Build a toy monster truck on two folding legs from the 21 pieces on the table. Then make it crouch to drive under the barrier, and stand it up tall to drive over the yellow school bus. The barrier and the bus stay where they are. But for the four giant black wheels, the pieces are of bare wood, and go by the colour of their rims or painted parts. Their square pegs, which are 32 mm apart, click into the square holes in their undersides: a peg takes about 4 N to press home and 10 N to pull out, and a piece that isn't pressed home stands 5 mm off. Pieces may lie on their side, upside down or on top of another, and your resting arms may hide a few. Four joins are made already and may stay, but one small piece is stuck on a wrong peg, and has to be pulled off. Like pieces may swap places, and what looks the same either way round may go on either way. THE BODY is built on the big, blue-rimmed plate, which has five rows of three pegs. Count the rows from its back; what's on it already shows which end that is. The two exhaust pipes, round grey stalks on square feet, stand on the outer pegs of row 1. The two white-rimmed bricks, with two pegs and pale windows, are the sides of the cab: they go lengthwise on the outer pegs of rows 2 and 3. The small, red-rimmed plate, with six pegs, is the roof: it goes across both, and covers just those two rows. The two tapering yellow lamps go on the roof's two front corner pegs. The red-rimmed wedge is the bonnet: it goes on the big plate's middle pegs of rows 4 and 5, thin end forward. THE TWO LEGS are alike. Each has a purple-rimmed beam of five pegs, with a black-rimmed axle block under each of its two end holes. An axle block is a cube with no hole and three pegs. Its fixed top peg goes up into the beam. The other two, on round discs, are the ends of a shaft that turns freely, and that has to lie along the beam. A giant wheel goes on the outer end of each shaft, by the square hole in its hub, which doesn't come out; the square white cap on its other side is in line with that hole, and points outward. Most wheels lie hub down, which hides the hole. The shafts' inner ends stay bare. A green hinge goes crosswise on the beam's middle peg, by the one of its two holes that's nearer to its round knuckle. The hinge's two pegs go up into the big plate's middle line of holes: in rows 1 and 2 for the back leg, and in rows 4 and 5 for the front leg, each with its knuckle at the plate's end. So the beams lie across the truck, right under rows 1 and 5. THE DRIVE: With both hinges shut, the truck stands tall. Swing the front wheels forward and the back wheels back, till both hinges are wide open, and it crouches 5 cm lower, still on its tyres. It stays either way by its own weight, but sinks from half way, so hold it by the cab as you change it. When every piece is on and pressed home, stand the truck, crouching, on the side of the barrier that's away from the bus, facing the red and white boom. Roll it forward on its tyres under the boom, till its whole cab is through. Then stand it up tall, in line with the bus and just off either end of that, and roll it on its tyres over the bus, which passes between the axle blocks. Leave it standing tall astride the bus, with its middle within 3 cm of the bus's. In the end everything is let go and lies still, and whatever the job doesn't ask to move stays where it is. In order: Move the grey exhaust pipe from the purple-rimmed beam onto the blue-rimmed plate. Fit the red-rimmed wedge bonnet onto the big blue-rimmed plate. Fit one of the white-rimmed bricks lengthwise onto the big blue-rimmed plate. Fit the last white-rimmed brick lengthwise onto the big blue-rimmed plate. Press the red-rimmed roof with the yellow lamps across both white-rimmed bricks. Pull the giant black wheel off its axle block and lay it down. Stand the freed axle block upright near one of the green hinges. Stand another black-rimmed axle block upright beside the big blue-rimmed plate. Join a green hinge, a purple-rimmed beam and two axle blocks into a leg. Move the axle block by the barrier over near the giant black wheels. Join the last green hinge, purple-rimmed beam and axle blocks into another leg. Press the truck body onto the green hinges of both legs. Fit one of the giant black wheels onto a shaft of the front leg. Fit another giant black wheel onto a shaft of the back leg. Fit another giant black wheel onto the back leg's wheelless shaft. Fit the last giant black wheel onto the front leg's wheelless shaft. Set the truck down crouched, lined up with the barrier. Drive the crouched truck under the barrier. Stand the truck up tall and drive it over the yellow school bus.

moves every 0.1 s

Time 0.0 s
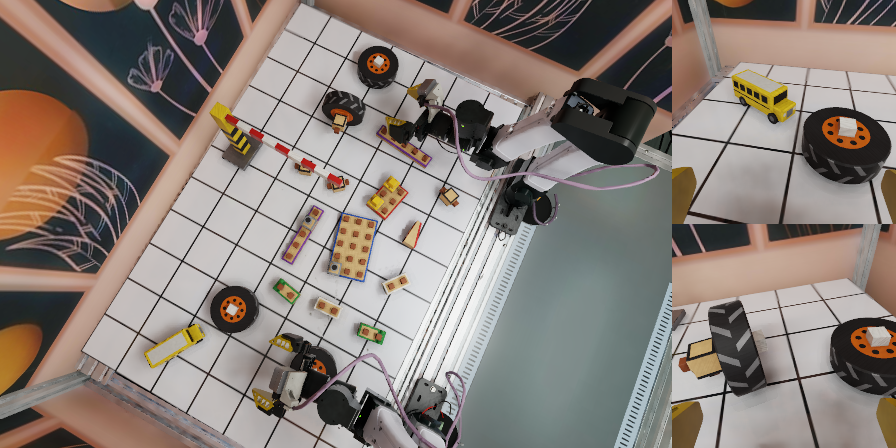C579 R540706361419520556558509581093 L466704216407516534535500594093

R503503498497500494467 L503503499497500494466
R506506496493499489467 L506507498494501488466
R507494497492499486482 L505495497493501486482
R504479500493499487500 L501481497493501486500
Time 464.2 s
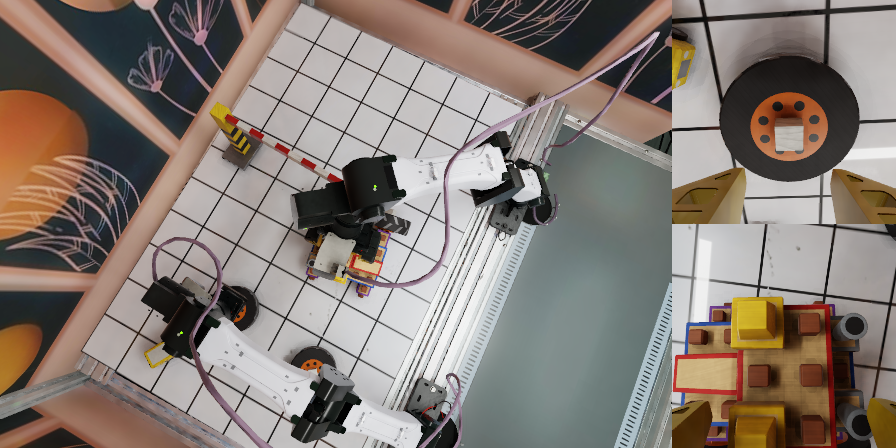C579 R504684273488593465405501532083 L444708243493599509554496584040

R501497500
R501497500 L501502500
R501497500 L501502500
R500496500 L501503500
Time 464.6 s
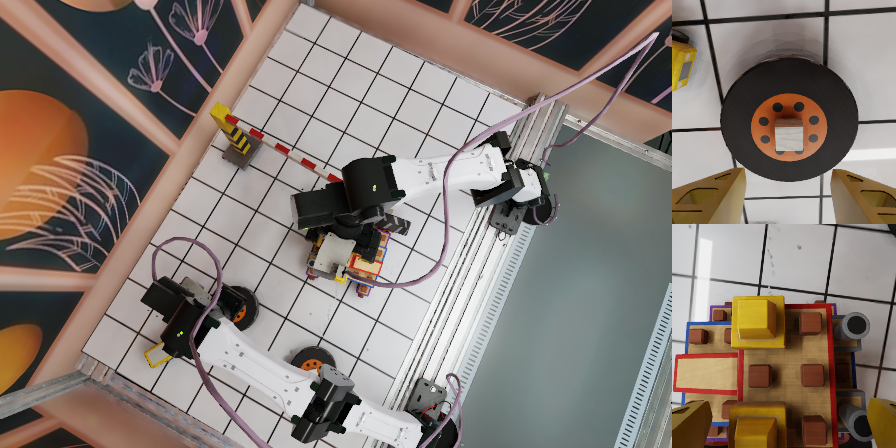C579 R504684273489593465405501532083 L444708243493599509554496584040

R500496500 L501502500
R500496500 L501503500
R496500496498500503500 L501503500
R492504492497501504500 L501503500
R491508489497501504500 L501503500
R488509487496501505500 L501503500
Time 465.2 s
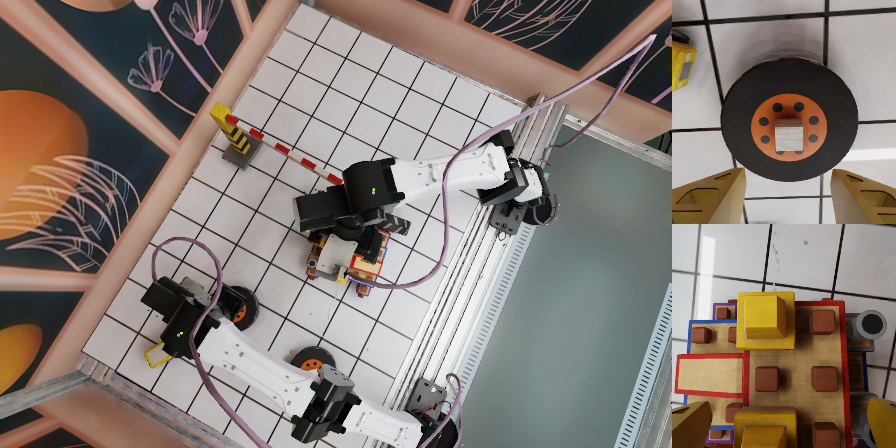C579 R505687272491593465405502532083 L444708243493599509554496584040

R489509487496501505500 L501502500
R489508489497501504500 L501502500
R489505490497502505500 L501503500
R489504491497502504500 L501503500
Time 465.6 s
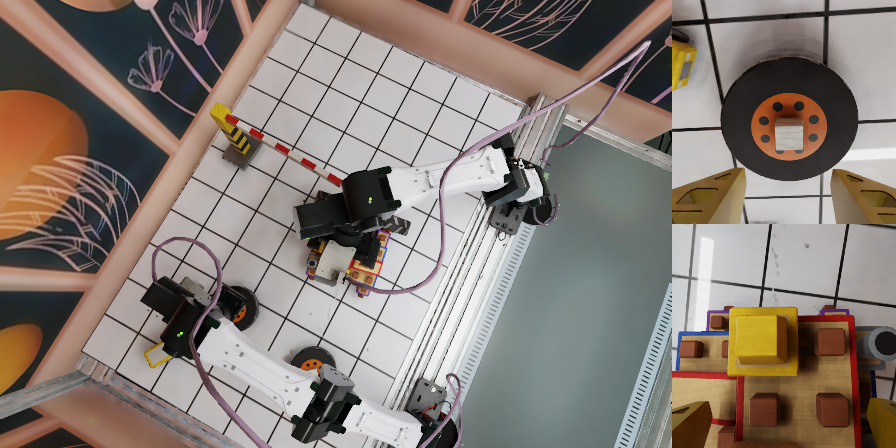C579 R505691270490593465405502532083 L444708243493599509554496584040

R493506492497501503500 L501503500
R493504494497501502500 L501503500
R494502495498501502500 L501503500
R494498495497501502500 L500503500
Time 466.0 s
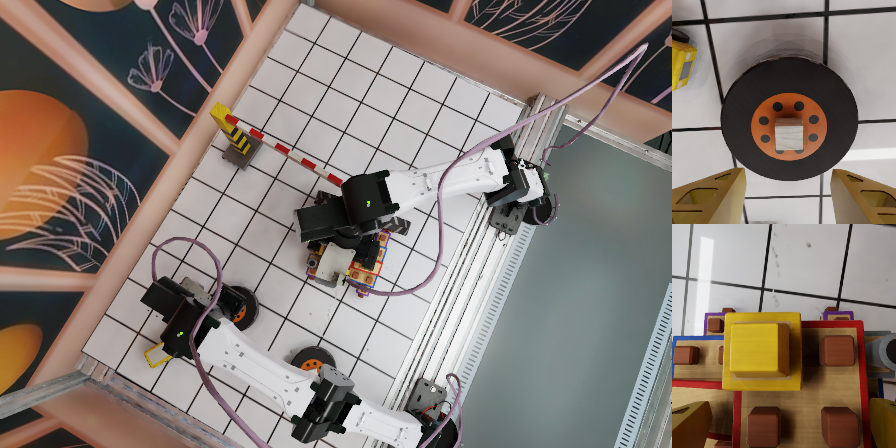C579 R504693270490593464405502532083 L444708243493599509554496584040

R494498495498501502500 L500502500
R494498495498501502500 L500502499
R494498495497501502500 L500502500
R494498496498501502500
R495498496498501502500
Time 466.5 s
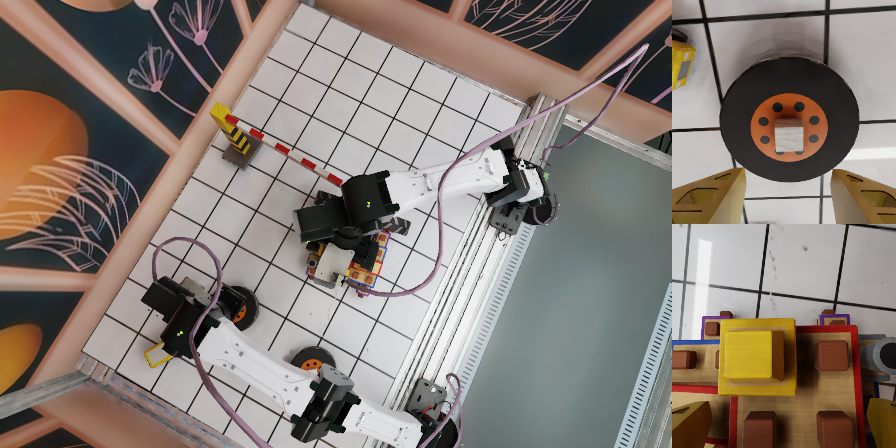C579 R504693269489593464405501532083 L444708243493599509554496584040

R497499497
R498499497
L500498500
L500498500
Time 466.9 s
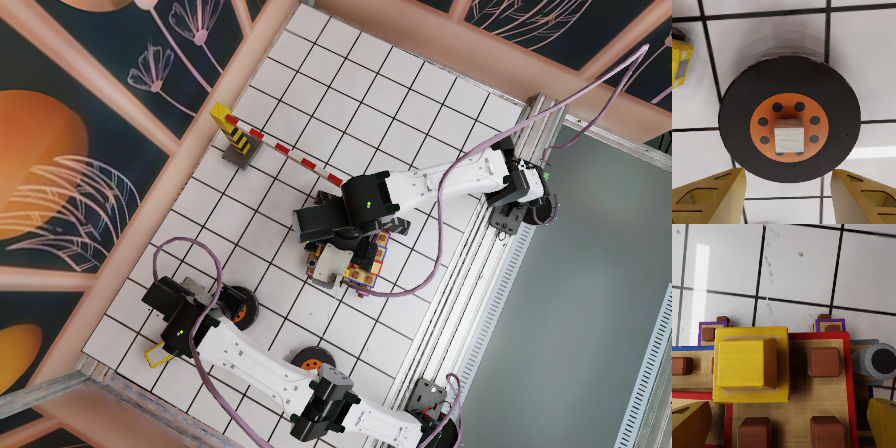C579 R503692269487592463406500533083 L444709243494599509554496584040

L500498500
hold
hold
hold
L500498500
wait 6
L499498500
